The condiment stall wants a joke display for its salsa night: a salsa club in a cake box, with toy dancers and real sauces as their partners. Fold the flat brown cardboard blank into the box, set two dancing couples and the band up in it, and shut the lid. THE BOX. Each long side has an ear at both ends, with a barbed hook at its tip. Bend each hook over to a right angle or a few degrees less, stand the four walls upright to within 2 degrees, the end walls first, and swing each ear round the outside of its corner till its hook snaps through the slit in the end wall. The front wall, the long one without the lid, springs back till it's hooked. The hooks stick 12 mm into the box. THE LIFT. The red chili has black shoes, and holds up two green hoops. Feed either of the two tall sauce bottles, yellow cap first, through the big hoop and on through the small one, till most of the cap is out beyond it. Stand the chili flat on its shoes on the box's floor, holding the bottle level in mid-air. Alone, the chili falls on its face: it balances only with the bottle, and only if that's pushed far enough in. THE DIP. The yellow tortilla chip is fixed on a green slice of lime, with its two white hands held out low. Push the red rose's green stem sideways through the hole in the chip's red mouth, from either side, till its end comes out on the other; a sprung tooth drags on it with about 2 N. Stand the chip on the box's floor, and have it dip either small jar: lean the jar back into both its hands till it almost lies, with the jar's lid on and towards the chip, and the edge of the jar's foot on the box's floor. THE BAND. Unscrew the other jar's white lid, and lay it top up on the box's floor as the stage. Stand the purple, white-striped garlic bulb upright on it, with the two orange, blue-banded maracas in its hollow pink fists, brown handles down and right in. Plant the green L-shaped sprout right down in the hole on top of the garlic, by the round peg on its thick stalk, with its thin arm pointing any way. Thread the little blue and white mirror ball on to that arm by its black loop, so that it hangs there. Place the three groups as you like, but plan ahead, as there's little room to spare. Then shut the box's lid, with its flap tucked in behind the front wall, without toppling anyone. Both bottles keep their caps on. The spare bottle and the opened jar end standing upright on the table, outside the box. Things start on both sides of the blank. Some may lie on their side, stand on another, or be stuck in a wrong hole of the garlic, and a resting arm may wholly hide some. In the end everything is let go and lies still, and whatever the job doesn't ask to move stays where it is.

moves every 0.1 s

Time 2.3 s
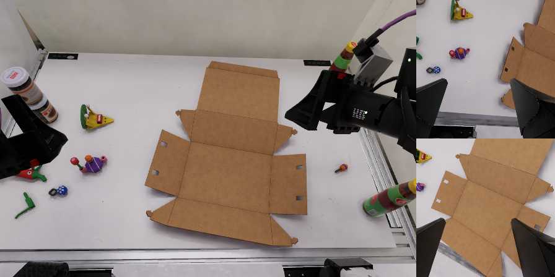C559 R552602330452554569586543526089 L435599308505557582594469515088

R505506504495499499485 L506510505497504496500
R510512508490497499485 L512520509495507493500
R515517511484495499473 L518532515492511489489
R519514512483493500483 L524539519490515487489
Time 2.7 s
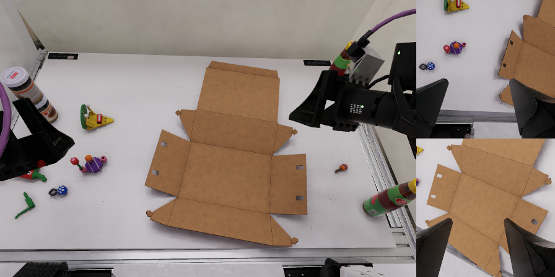C559 R556608333453563561587545520064 L437605309512562577593465514082

R513505506487493501488 L523529518494514488492
R512502500487491504484 L525525519495515487492
R512501496486491506485 L526525520496516486492
R511499497488492506489 L522520517498515488494
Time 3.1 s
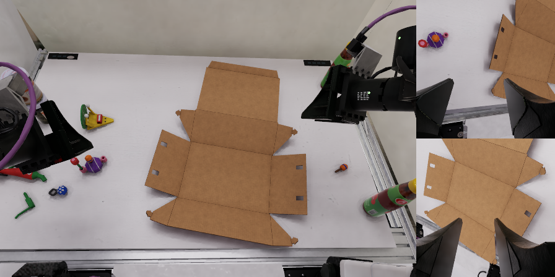C559 R562612336450571549586549516044 L443616314528569567589455509071

R512504494487492509484 L523526519496515487492
R510506490486492511485 L525527519496516486493
R509502491488493511489 L522523517497515487495
R510507491488494513500 L523526517496515487492
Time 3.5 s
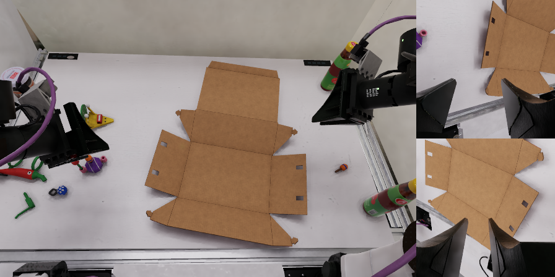C559 R567617336444575536582557510029 L448625318543570557584446504063

R509512489488494516500 L524526518497516486492
R508510489490495515500 L523522516498515487494
R508516490491496517500 L523525515497515486493
R506522490493497518500 L524524514497515486493
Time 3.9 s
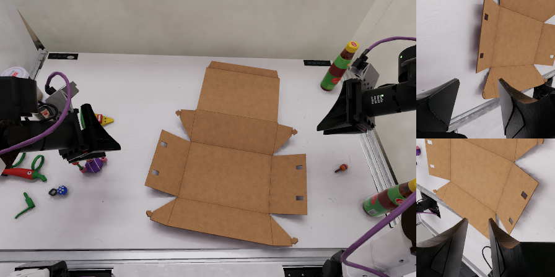C559 R572624334435572526575566504029 L453634323556569546578437500053

R505524490494498518500 L524523513497515486495
R505532490493500518500 L525525512496516486492
R504535493495500518500 L524525511496516485492
R503535494496501517500 L526523511496516485494
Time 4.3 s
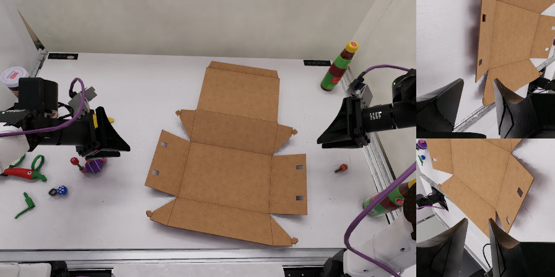C559 R575636331427565519566575496029 L457644327567566533570429500043

R503537497498502516500 L527521512497516484492
R504536499500502515500 L527517514498516484493
R503533500501503514500 L525513514499515484495
R502522502502502511500 L521506509501513487500
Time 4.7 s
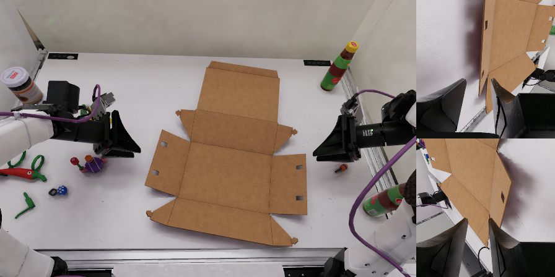C559 R577649329421558517558581491029 L462654331577560520562421499036

R501517502503503510500 L519504506501511487495
R500512503503502509500 L518501504501510488495
R499512501502503509500 L517501505500510488500
R500512501501503509500 L515503503499509490500
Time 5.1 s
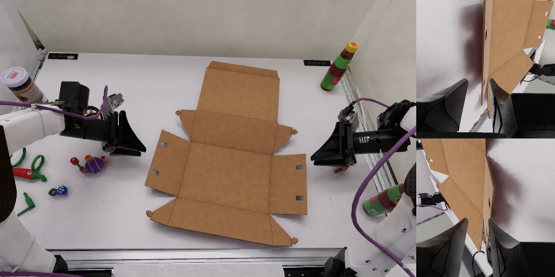C559 R578655329419555518554583491029 L465657334582555515556417497032

R499509500501503508500 L514501501499508490500
R499504501501502508500 L512498498499507491500
R498502501501502507500 L512497497499507492500
R498502500501502507500 L512497497498507492500
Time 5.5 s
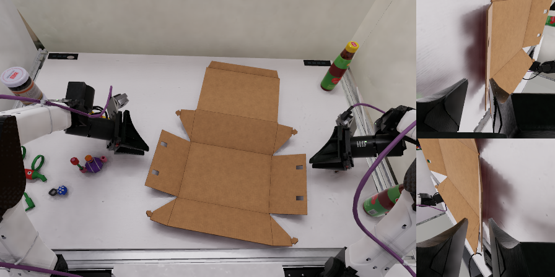C559 R578659329418554519553584491029 L466659336584553511553416495032

R498503500501503507500 L512498496498507492500
R499503500500503508500 L512499496497506492500
R498501500500503508500 L511498494497505492500
R498498500500503507500 L509495493498505493500
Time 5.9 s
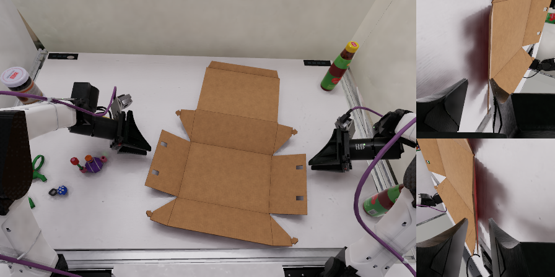C559 R579661329417552519552585490029 L467661337586551508551414495032

R497495501501502506500 L508493493498504493500
R497493500501502506500 L508491494499504494500
R497493500501502506500 L508492494499503494500
R497493500500502506500 L507493493498503494500
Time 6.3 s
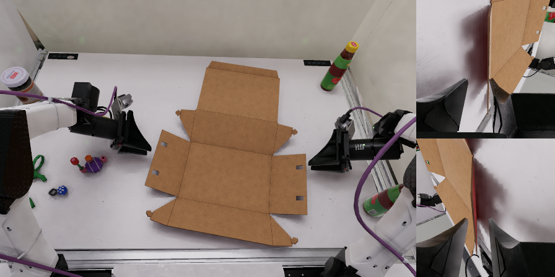C559 R579662329417552519552585491029 L468661337586550508551414494032

R497493500500503506500 L507493493498503494500
R497493500500503506500 L507493493498503494500
R497493500500502506500 L507493493498503495500
R497492500500502506500 L507493493498503495500
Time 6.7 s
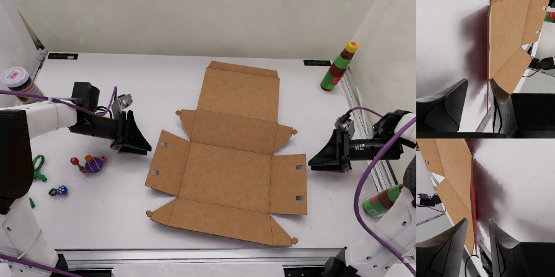C559 R579662329417552519552585491029 L468661337586550508551414494032

R497492500500503506500 L507493493498503495500
R497492500500503506500 L507493493498503495500
R497492500500503506500 L507493494498503495500
R497492500500503506500 L507494494499503495500
R497492500500503506500 L505496496499502496500
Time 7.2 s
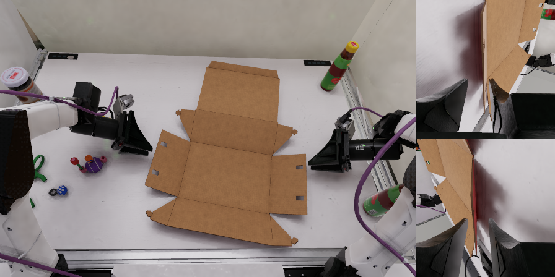C559 R579662329417552520551586491029 L469660336587548506549413494032

R497492500499502506500 L503497497499501497500
R497493499499502505500 L502498497
R497493499499501505500 L502499498
R497494499499501505500 L502499498
R497494499499501504500 L502499498
R497494499499501504500 L502499498
R497494499499501504500 L502499498
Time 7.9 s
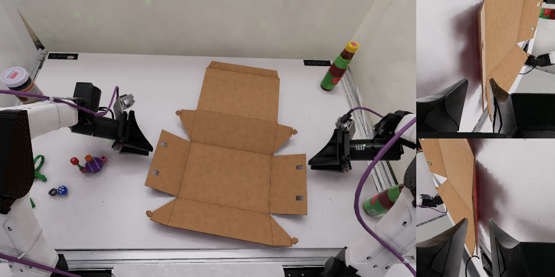C559 R579661330416551521550586491029 L469660335588547505548412494032

R497494499499501504500 L501499498
R497494499499501504500 L501499498
R497494499499501504500 L501499498
R497494499499501504500
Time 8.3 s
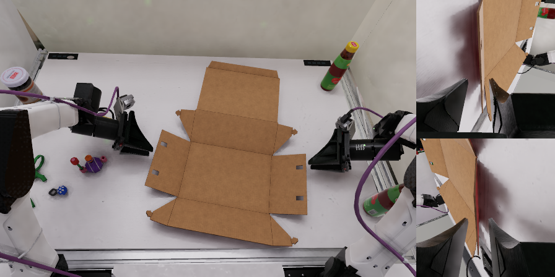C559 R578661329416550521549587491029 L469659335588546505547412495032

R498496499499501503500
R499497499
hold
hold
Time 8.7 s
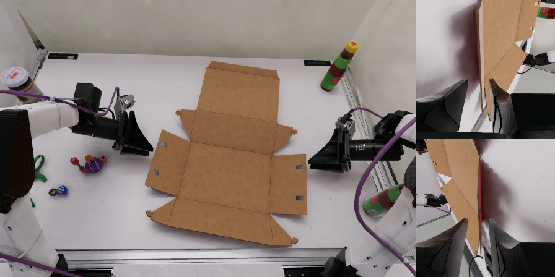C559 R578660329415548521547587490029 L470659335589546505546412495032

hold
R494503501 L506503500
R489506503 L511505500
R489506503 L511506501
R488507506500500501500 L512508501
R488506507 L509508503
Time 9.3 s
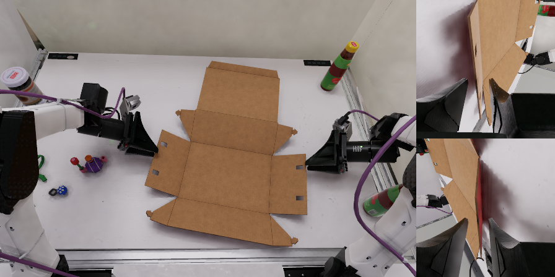C559 R576661329415547521546588489029 L473660335589546503546411493032

R488506507 L509509503
R489507506 L508509503500498501500
R490507506 L508509503
R490507506 L507509503
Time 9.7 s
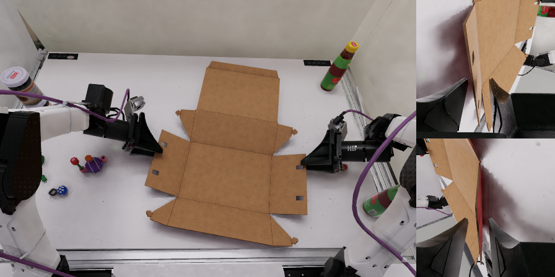C559 R573663330414547521546588489029 L476661335589545503545411492032

R489507506 L507510504
R491505505 L505510504
R493503505 L502509504499498502500
R496501504 L500508503499498502500
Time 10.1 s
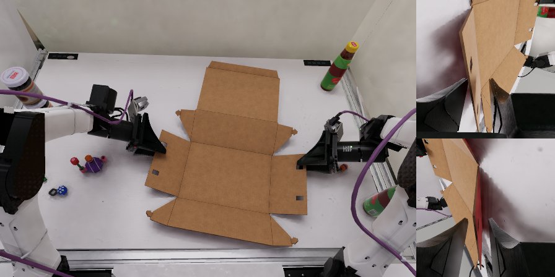C559 R572664331414547521546588489029 L478662335589545503545411492032

R497501504501500500471 L498507503500498502469
R497500503501500500471 L498506503500498502469
R496501503501500500482 L498506503500498502480
R497501503 L498505503500498502500
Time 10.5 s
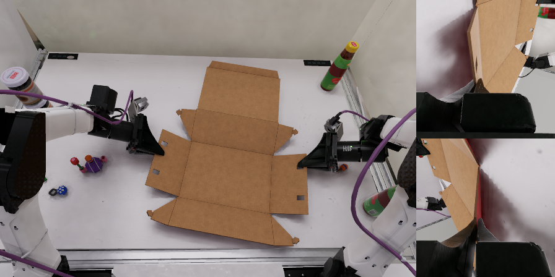C559 R572664331414547521546588489002 L478662335589545503545411493003

R497500503 L498505503
R497500503 L499505503
R497500503 L498505503
R497500503 L498505503
R497500503 L498505503
R497500503 L498505503
R497500502 L498504503
R497500502 L499504502
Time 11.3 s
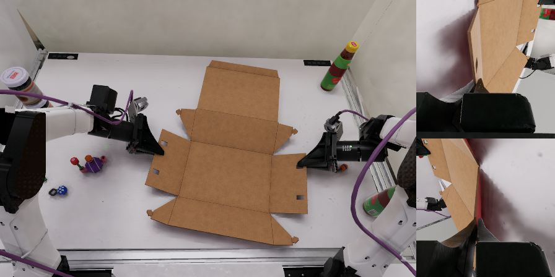C559 R572664331414547521546588490002 L478663335589546504546412493003

R498500501 L499503501
R498500501 L499503501
R497500500 L499502501
R497500500 L499502501
R497500500 L499502501
R496498500499500496498 L500500500501499504499
R494496501498500493498 L500498499502499508499
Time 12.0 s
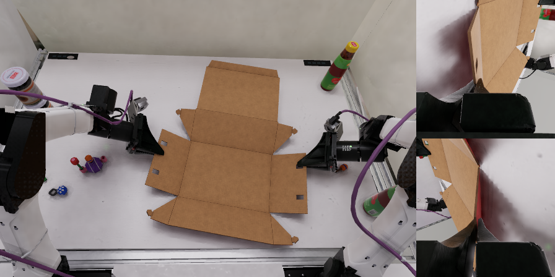C559 R571664332415547522546588490002 L478663336588546504547412493003

R491494501498499489498 L500496498502498511499
R489493500497498486498 L500493496503498514499
R487492499496498484498 L500492493504498518499
R486492499496498483498 L500491492504497520499
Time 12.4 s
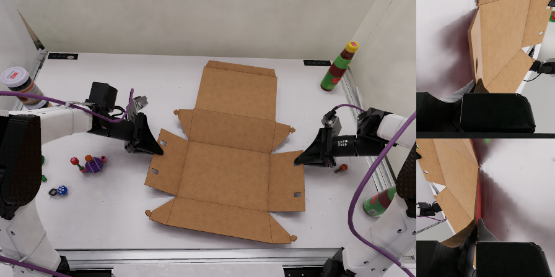C559 R569663333420557521556582489002 L477662335584554506555417493003

R484492498496498482498 L500491490504497521499
R483492498496497482498 L499491489504497521499
R481493497496497481498 L498492488503497521499
R479493497496497481498 L497492487503497521499
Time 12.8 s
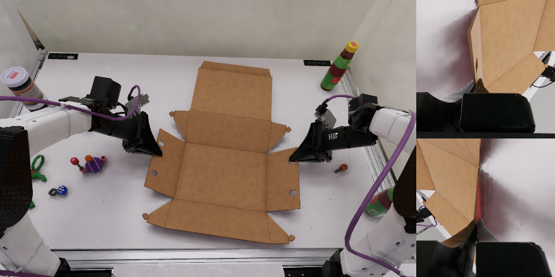C559 R564660333430570518569572489002 L477660333573568510568428492003

R477493496496497480498 L497492486503496522499
R476493497496497480498 L497492485503496522499
R475493497496496479499 L497493484503496522499
R474494498496496479498 L496494484502495522499
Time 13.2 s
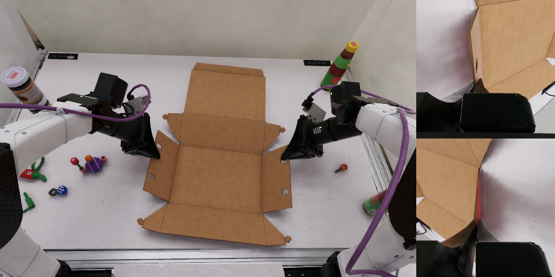C559 R557658333444582515581558490002 L476658330558580514581442493003

R473494497496496479499 L495494484502495522499
R472495496496496479498 L495495483502495522499
R471496494496497480498 L494495483502495522499
R471496494496497480498 L494496483501495522499
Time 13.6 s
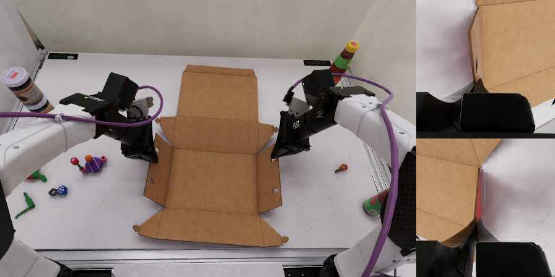C559 R550657333461592511592539492002 L475657326542589518591458495003

R470497493496497481498 L493497484501495522499
R470497494496497482498 L492497484501495521499
R470498495496497483498 L491498485501495521499
R471499495497497485498 L490499485501495520499
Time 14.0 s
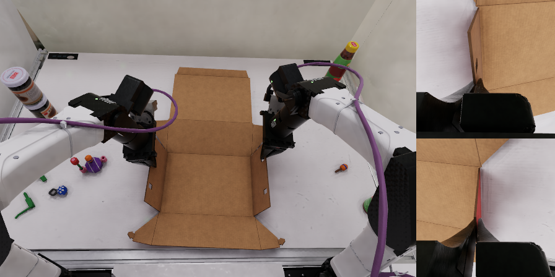C559 R542656332480597509598521495002 L475656322525595520597475498003

R478500496497498489498 L491499489500496516499
R480500496498498491498 L491500490500496514499
R482500497498498493498 L491500491500496512499
R482500498498498493498 L491500491500496512499
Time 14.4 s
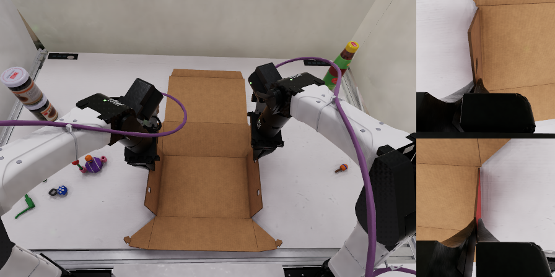C559 R538656331489599508599511497002 L474656320515597520599485500003

R485500499498498494498 L492500493500497511499
R485500499499498495498 L492500493500497510499
R486500499499499495499 L492501494500497510499
R486501499499499494498 L493501494500497510499
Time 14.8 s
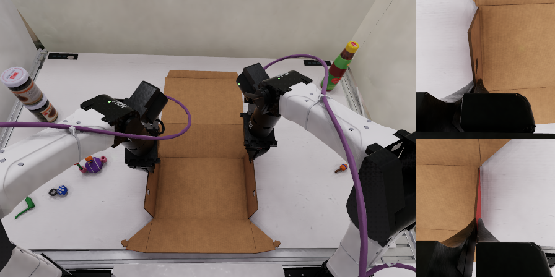C559 R535656330494600507600507498002 L473656318510597520599490501003

R486501500499498494498 L493501494500497510499
R488501500500499495498 L493501496500497509499
R491501501500499497498 L494501498500498507499
R494501501 L495501499500498506499
